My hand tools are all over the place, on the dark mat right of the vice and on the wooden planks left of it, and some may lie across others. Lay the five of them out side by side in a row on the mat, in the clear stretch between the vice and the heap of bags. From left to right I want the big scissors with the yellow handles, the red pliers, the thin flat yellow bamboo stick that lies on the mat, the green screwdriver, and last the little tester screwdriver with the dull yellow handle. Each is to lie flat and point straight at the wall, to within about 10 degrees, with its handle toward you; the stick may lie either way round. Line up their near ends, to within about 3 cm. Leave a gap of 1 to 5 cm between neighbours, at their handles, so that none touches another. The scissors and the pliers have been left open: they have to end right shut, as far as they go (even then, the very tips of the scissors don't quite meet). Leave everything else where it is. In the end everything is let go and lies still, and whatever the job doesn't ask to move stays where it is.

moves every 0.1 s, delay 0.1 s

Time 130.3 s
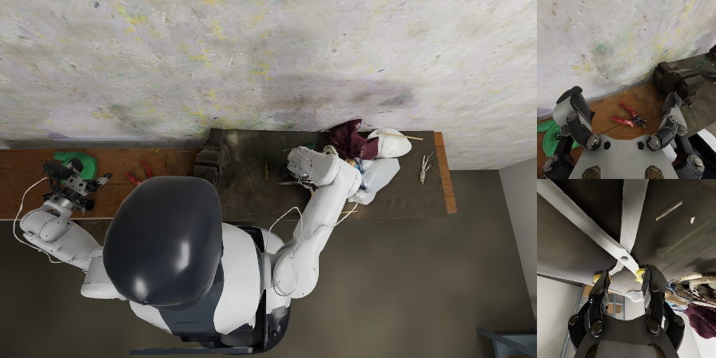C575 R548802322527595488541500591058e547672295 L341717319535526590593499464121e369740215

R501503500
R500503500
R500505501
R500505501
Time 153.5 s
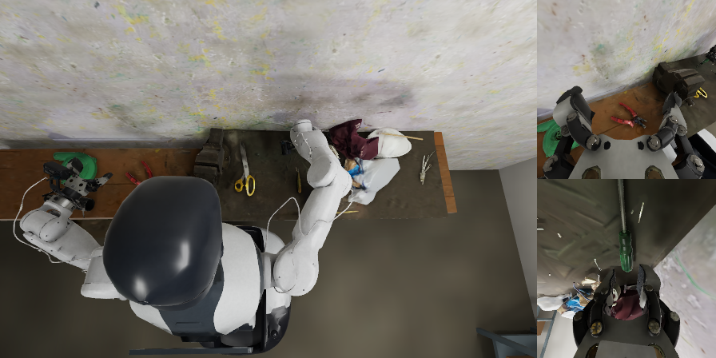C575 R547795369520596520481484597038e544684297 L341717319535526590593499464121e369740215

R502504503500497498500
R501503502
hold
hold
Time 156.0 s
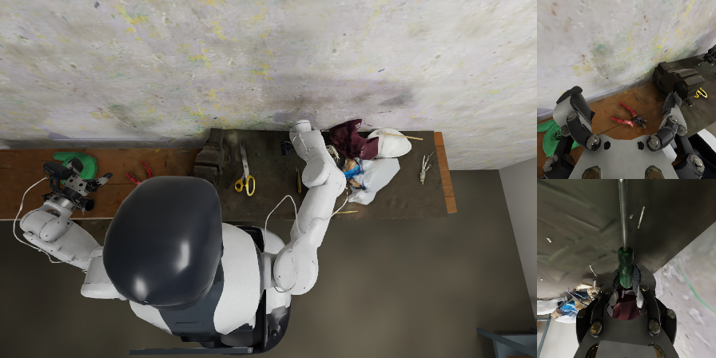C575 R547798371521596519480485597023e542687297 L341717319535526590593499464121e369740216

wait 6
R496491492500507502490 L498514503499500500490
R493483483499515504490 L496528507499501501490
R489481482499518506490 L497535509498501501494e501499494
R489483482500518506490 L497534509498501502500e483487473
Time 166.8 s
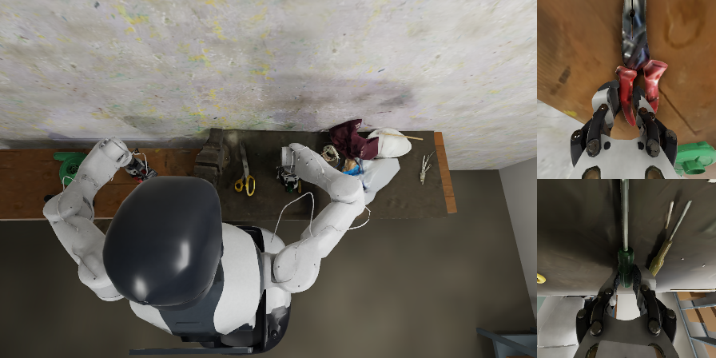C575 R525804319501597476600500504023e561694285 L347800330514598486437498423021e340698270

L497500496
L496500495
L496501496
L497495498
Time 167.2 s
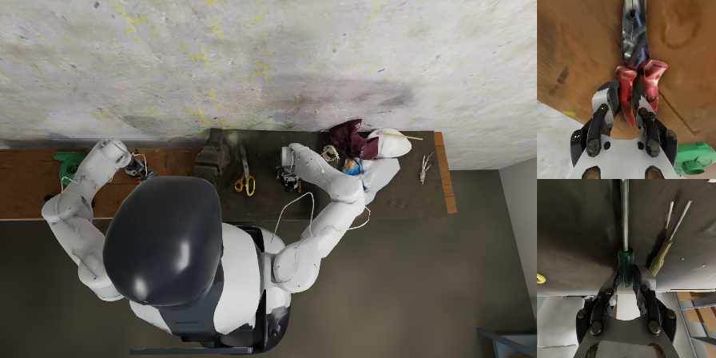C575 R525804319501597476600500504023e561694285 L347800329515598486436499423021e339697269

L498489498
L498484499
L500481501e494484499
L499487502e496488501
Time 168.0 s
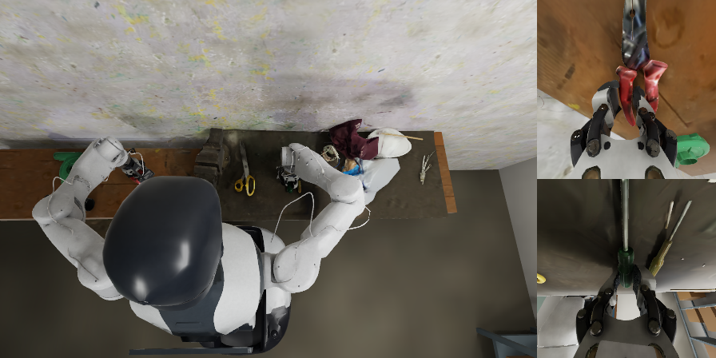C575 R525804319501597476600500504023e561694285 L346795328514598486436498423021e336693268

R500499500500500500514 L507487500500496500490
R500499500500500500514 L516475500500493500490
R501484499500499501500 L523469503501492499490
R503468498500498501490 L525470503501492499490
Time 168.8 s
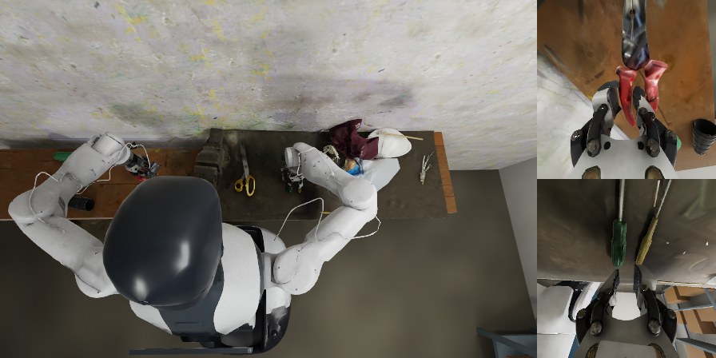C575 R530793316501598478598504520024e569687279 L360778328519598489454499411021e334675268

R528498482503481504500 L521470501500492501490
R527499482503481504500e521500470 L520470502501492501490
R527500483503482503500e519501469 L521471501501492500490
R527501482502482503500 L523471501500493500490
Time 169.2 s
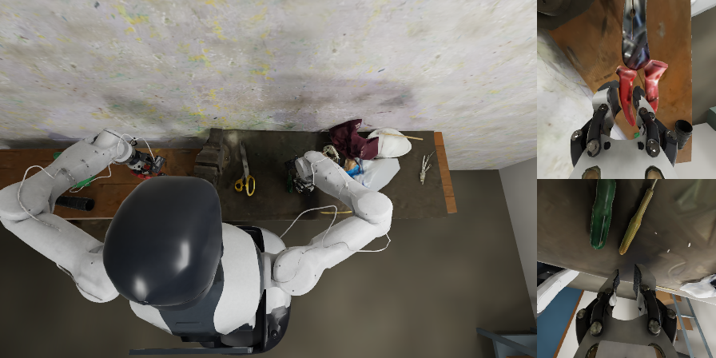C575 R543792309501599483586507550024e578684267 L370766328521598492469499405021e337660270

R526502482502481503500 L523472501500492500490e510472502
R527501483503482503500 L523471501500492501490
R526502483503482503500 L523473501500491501490
R527503483503482503500 L525474502501491500490
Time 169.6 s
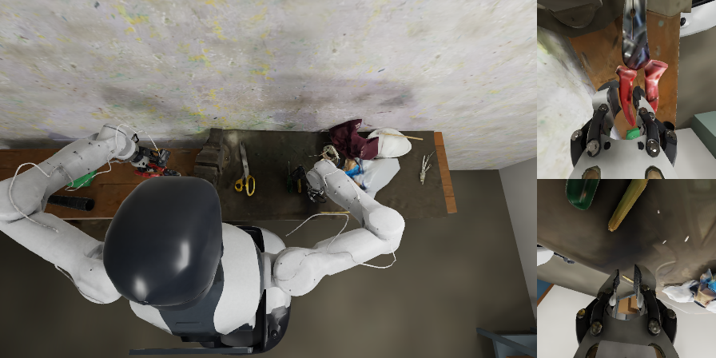C575 R553793303501599488568508573024e583684255 L380755327522597493482497402021e341650271

R527503483503482503500 L529481501501490500490
R527504482503482502500 L532487501500488500490e523474509
R526505482503482502500 L534494499499487500490e525477512
R525505482503482502500 L532496500499487501490
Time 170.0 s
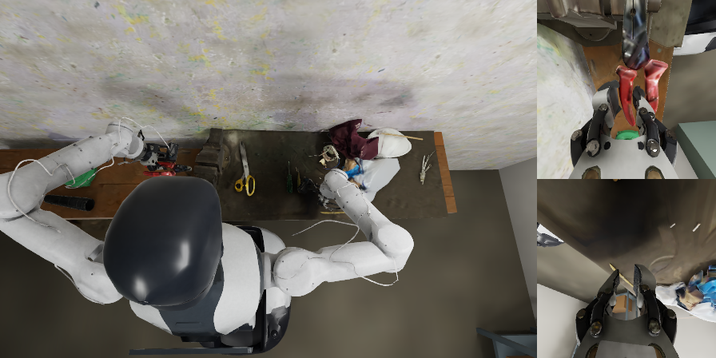C575 R563794298501600492548507588024e586684244 L392750328524597497498497400021e346643272

R526505483503482501500 L533498499499487501490
R526506483502481501500 L534498500500487500490
R526507482502481501500 L535498500500487500490e514497510
R528508481502482501500 L536498501499487500490e514500510
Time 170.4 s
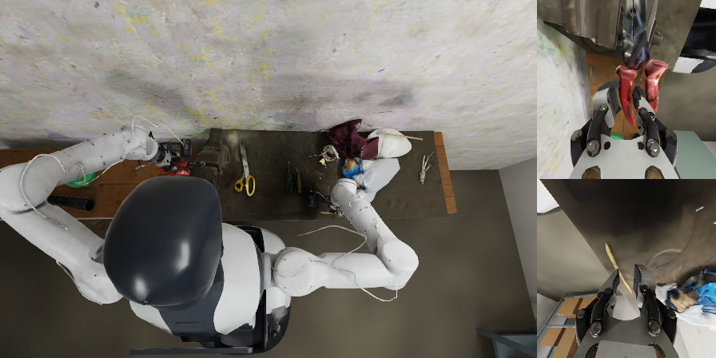C575 R573796292501600497520503598024e587685233 L405749328524597501519496402021e355638277

R527513480502484501500 L538499500499487499490
R526518481502485500500 L537499499499487500490
R515513486501491500500e500495500 L537499499499487500490
R506505492e501495503 L537499500499487500490
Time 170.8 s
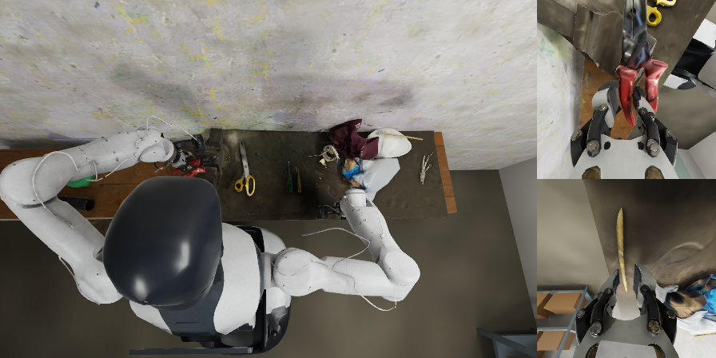C575 R583801286500600501496499600024e587685227 L419749328524597504539494408021e361638281

R500502496 L537500500499487500490e515507513
R500501498 L537500500499487500490e514510513
L539500500499486499490
L538500501500486499490
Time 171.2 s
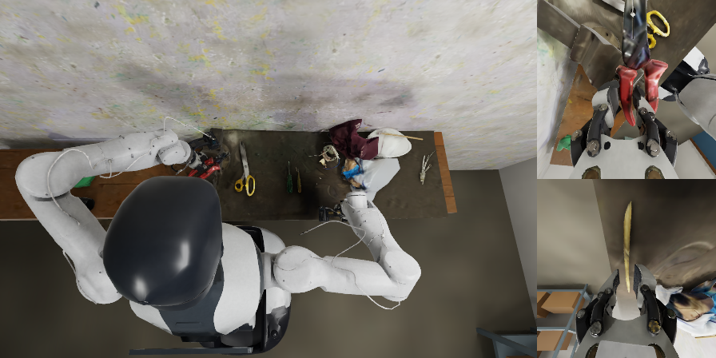C575 R584802285500600501495499600024e587684228 L433749328522597507558493419021e368639286

L537500501500486500490
L538500501500486500490
L539503501500487500490e522515514
L538505502500487499490e521519514
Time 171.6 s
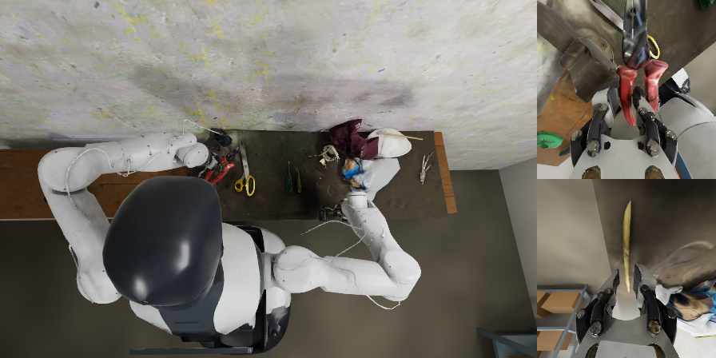C575 R584802285500600501495499600024e587684228 L449750329519597512575494435021e379643292

L535512500499487499490
L532518501500489499490
L527524500500491500490
L524527500500491500490
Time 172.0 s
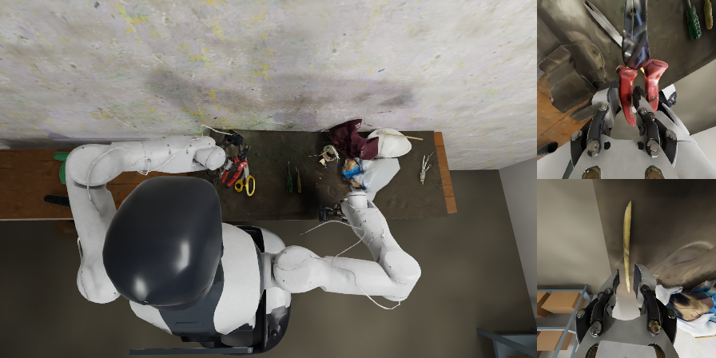C575 R584802285500600501495499600024e587684228 L460757329517597515585493448021e388652297

L523529500500491499490e518533510
L523529500500492499490e517534508
L523529499499492499490
L523529499499492499490
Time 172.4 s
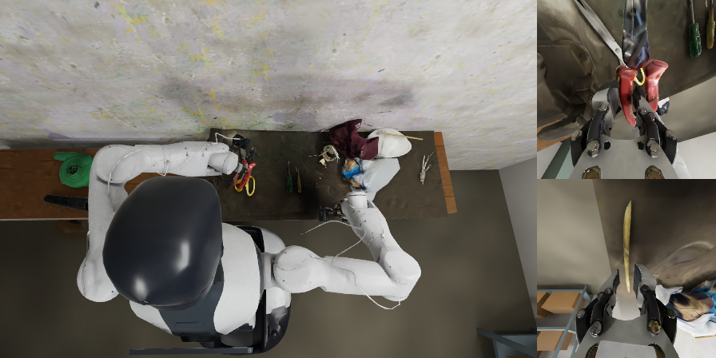C575 R584802285500600501495499600024e587684228 L469769329515597517591493459021e396663300

L522529500500491500490
L522529500500491500490
L524529500500492499490
L523529500500491499490
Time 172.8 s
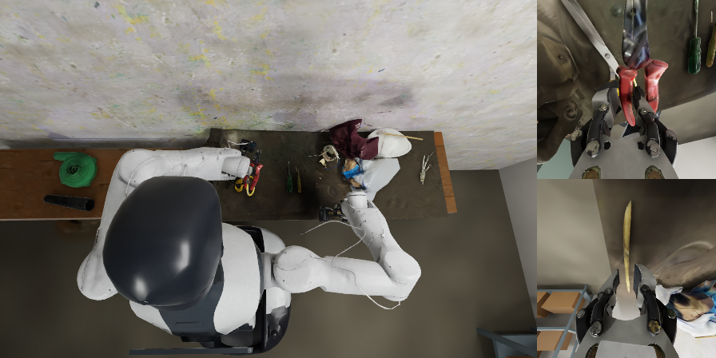C575 R584802285500600501495499600024e587684228 L477780330513597519595493471021e405676300

L522529500500491500490
L522529499500492500490
L514517499500495499490
L510516499500496499490
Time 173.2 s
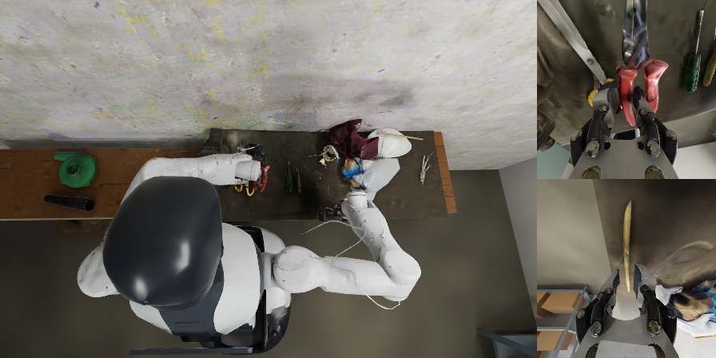C575 R584802285500600501495499600024e587684228 L484790329512597520598492480021e413686298

L511518502501495500490
L512519500501495500490
L507512499
L503510501
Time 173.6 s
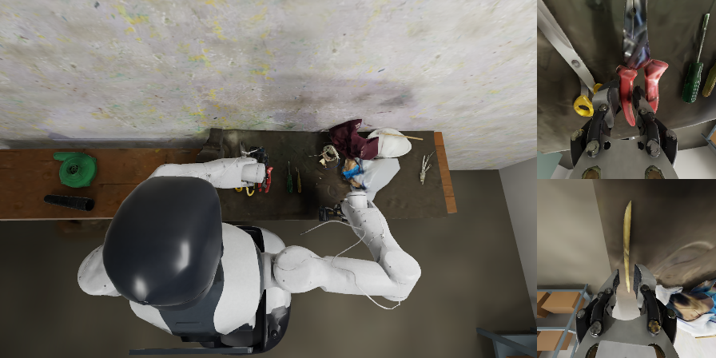C575 R584802285500600501495499600024e587684228 L488797329511597521599492486021e418693295

L502510501
L503511499500499500490
L503509499
L503507500
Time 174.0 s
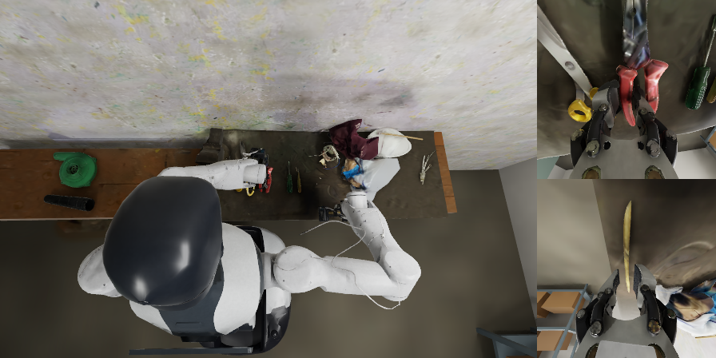C575 R584802285500600501495499600024e587684228 L488801330510597522599492488021e420695293

L503506500
L502505500
L502505500
Re500497504 L502505500500499500490
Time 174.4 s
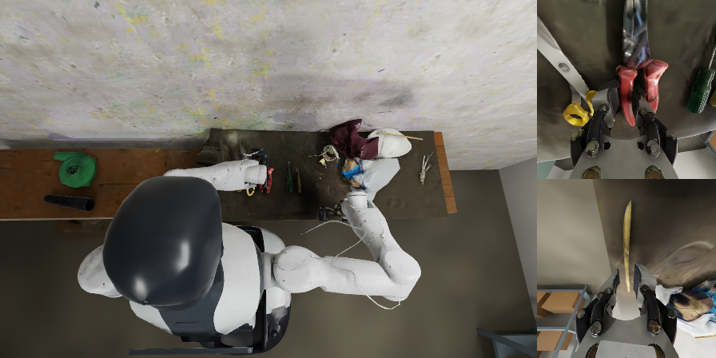C575 R584802285500600501495499600024e587683228 L489803330510597522599492488021e421697292

Re500497504 L502504499
R500501498 L502502499
hold
hold
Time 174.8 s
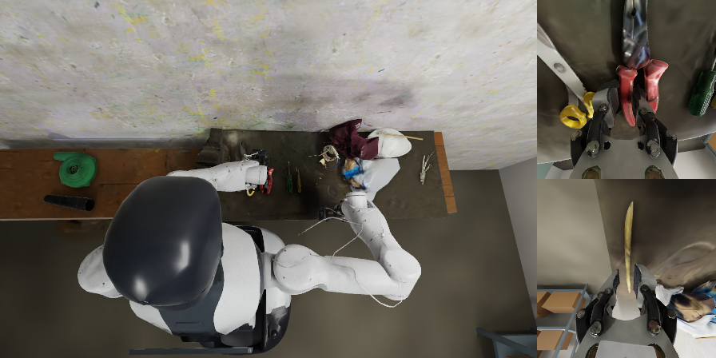C575 R584802285500600500495500600024e587683228 L489804330510597522599492489021e422698291

hold
hold
hold
hold
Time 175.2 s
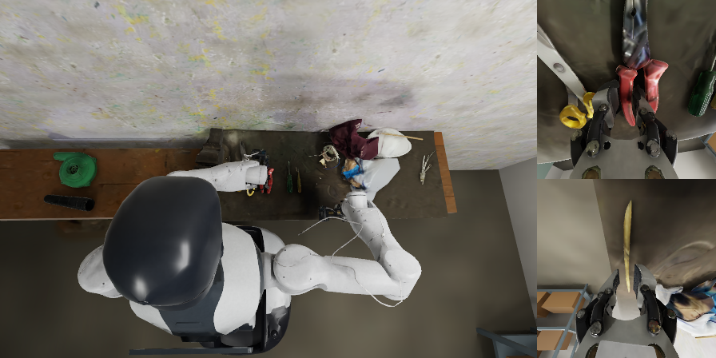C575 R584802285500600501495499600024e587683228 L489804330510597522599492489021e422698291

hold
R501502501
R502503501
R504504501499501499500
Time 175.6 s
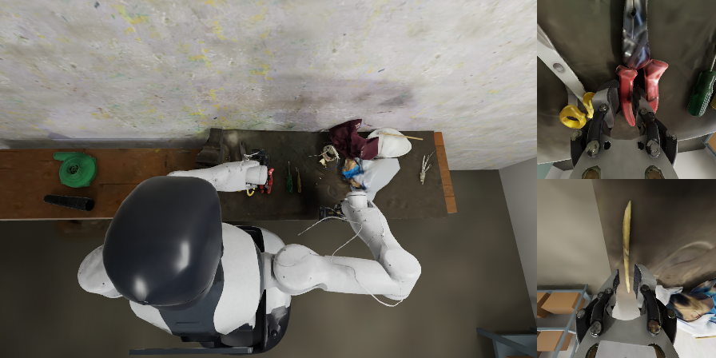C575 R584802285500600501495499600024e587683229 L489804330510597522599492489021e422698291

R503503500
R502504500
R501505498
R501505498
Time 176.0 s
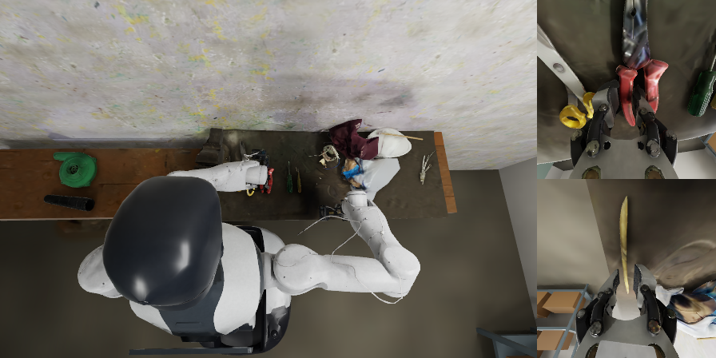C575 R585804286500600500496500600024e587683230 L489804330510597522599492489021e422698291

R501504499
R501503499
R500502499
R500502499
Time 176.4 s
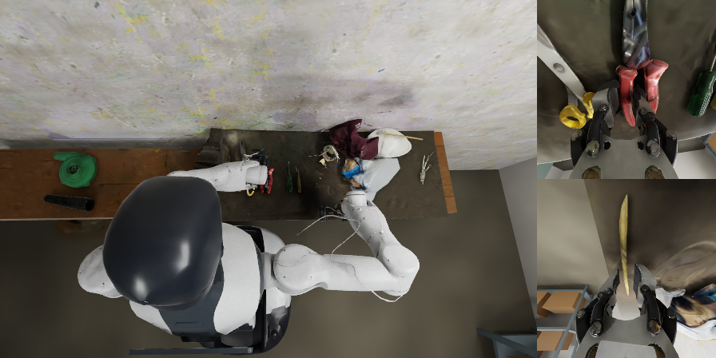C575 R585805286501600500496500600024e587684231 L489804330510597522599492489021e422698291

R500502499
R501502499
R501503499
R500503499
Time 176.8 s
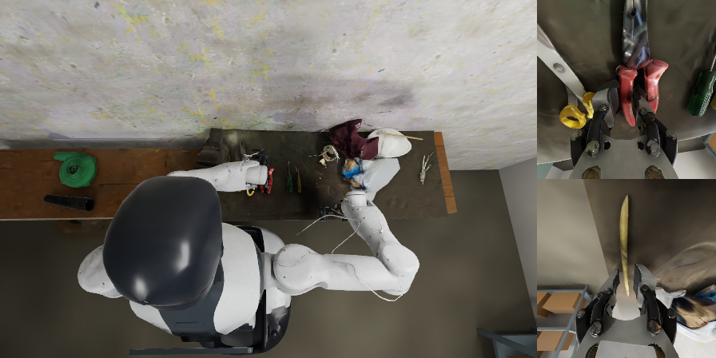C575 R585805286501600500496500600024e587684232 L489804330510597522599492489021e422698291

R500500500
hold
R500499500
hold
R500500500500500500476
R500500500500500500476
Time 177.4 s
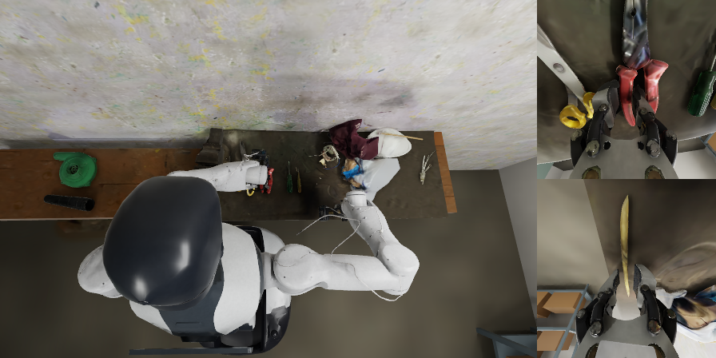C575 R585805285500600500496500600012e587684232 L489804330510597522599492489021e422698291

R500500500500500500488
R500500500500500500495
R500500500500500500495
R500500500500500500495
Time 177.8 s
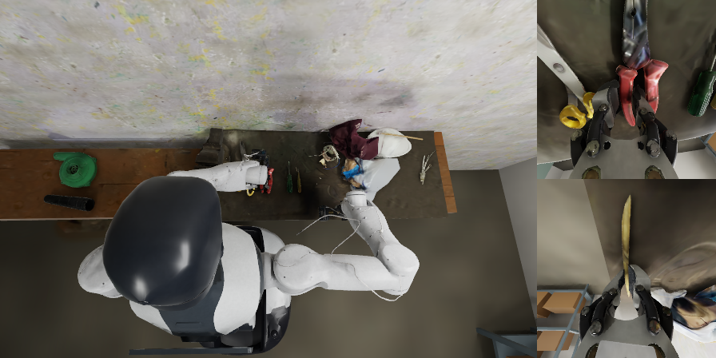C575 R585805285500600500496500600005e587684231 L489804330510597522599492489021e422698291

R500494500
R500489500
R501484501
R501482501
R501489502
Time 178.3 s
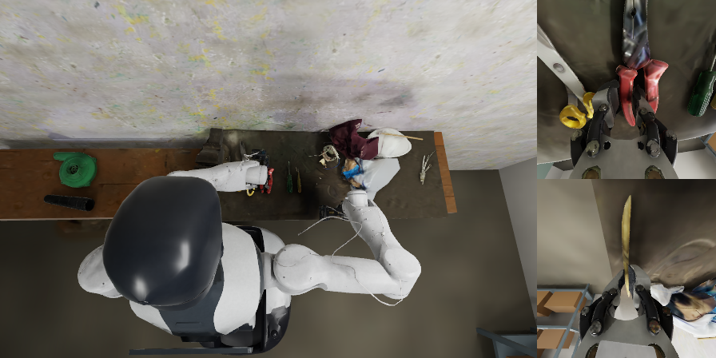C575 R585800285500600499496501600005e587683229 L489804330510597522599492489021e422698291

R501496502
hold
hold
R490494508500507500495 L500501500
R479489515500514500495 L500502500
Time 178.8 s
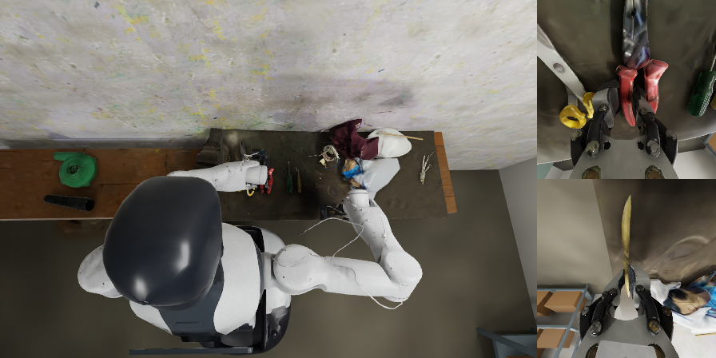C575 R584799286500600499499501600005e587682228 L489804330510597522599492489021e422698291

R469489522501516500495 L500501500500500500514
R469491522501516500495 L500501500500500500507
R468492521501516501495 L500492500
R469492522501517500495 L500484499
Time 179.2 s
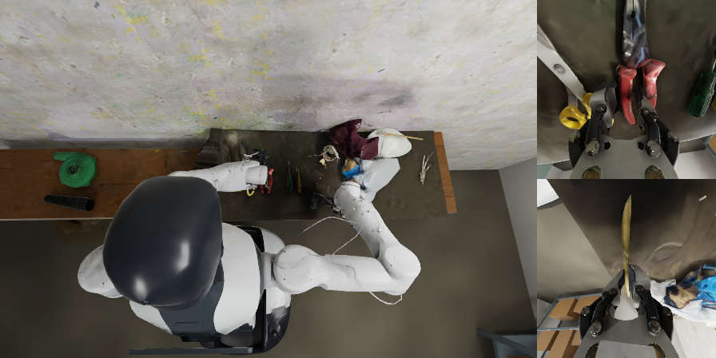C575 R572795294501600500527500596005e587684233 L489803330510597522599493489028e422697292

R468493522500517500495 L498478500
R468493522500516501495 L495477499
R468493521500516501495 L488473496
R469494521501517500495 L482471493
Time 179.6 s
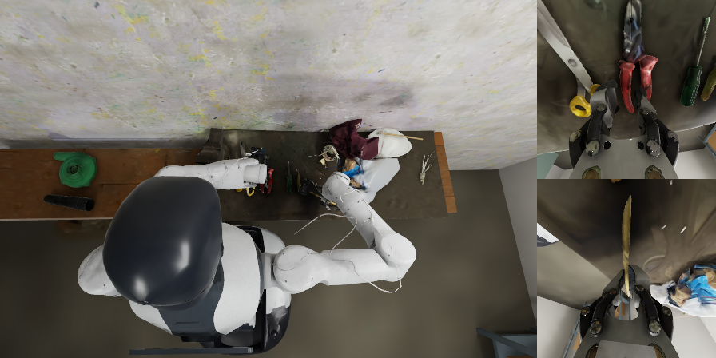C575 R562792301500600500548500588005e587685240 L488795329510597522599493489028e418693294

R480497513501509500495 L488481496
R480497513500509500495 L487483494499501499540
R475496516499515500495 L481480491499500500540
R468496522500517501495e492513524 L474476492500500500540
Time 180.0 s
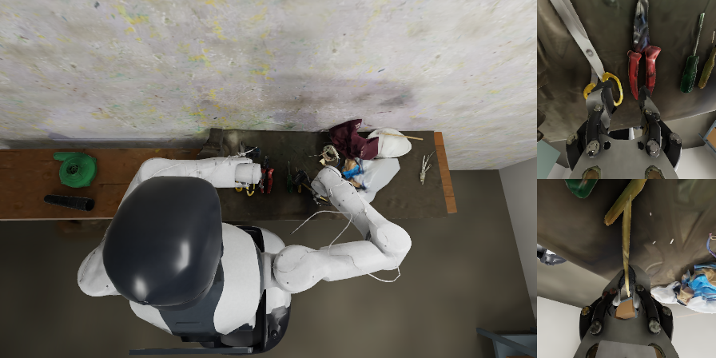C575 R550790308501600500567500574005e584688249 L480786327510597522599493489059e407685299

R470497522501517500495e491514523 L476476490500500500521e476470507
R468501518500517501495 L475477490500500500509e478467505
R468502518499517501495 L473477493
R469502520500518500495 L482487495
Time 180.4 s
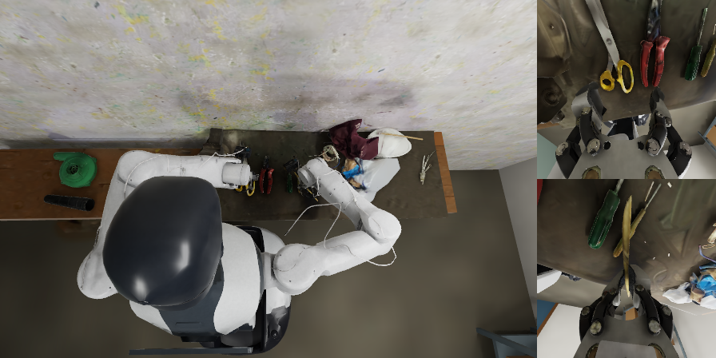C575 R538789317500600500584500554005e580692259 L471777323510597522599492488079e399676301

R469502520500518500495 L494495497
R468503520499517501495 Le510482499
R469504520500517501495 Le513478499
R469506520500517500495 L497499503
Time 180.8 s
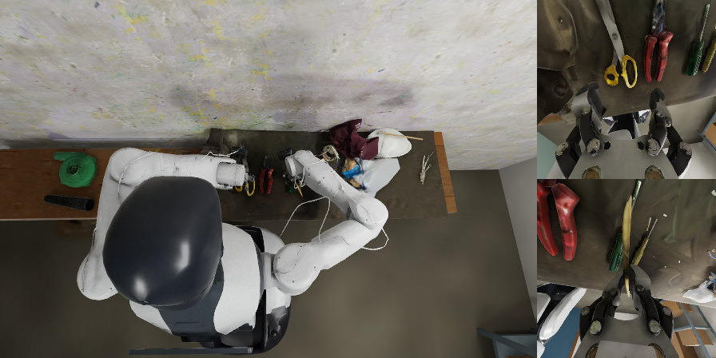C575 R528790324500600500594500533005e575696269 L470775322511597522599492489079e396672301

R469508519500517500495
R481505512500510501495 L500501498
R487511507500506501495 Le516478497
R489517508500508500495 Le519474496
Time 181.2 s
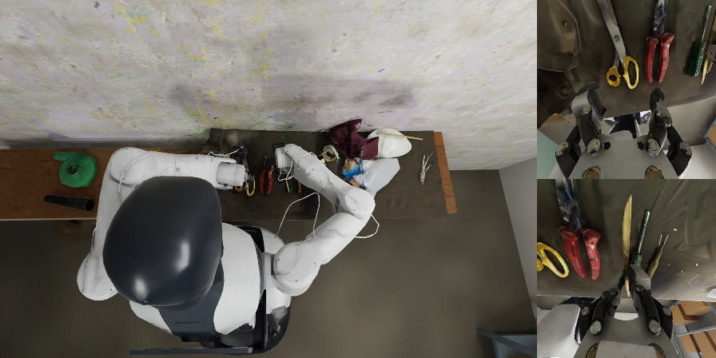C575 R518793331500600501599500513005e567701276 L470776321511597520599491489079e398669301

R486519506499507500495 L497498506
R493511503499504500495e491513503 L498500502
R497510501e495511499
R498512501 Le515483495
